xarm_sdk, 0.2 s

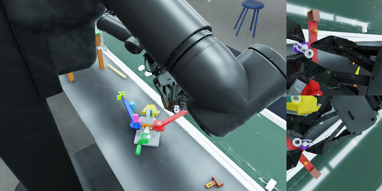R 284 -174 110, 28 34 -90, 77 -64 0, 26. L 296 -161 84, -3 -72 -69, -100 7 -2, 25. Camera -169 -601 717, 42 62 -66, 83 -56 0
right.set_servo_cartesian([284.4, -174.1, 110.2, -179.7, -26.2, 50.1])
right.set_gripper_position(230)
left.set_servo_cartesian([296.5, -161.0, 83.6, -178.1, -46.1, -95.3])
left.set_gripper_position(224)

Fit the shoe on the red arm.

right.set_servo_cartesian([275.6, -183.5, 135.1, -179.3, -26.0, 49.8])
right.set_gripper_position(231)
left.set_servo_cartesian([297.0, -159.8, 82.5, -178.0, -46.1, -95.3])
left.set_gripper_position(0)
